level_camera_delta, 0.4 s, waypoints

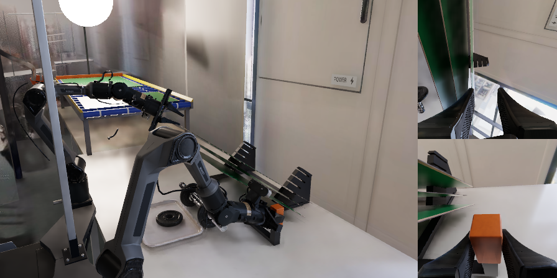R 203 510 879, 78 36 50, 52 5 -85, 31. L -109 277 1150, 88 45 13, 40 -87 29, 29. Camera 610, 0 29 96, 100 0 0

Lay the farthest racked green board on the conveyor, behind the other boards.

R500500500500500500469 L518516451496513510499
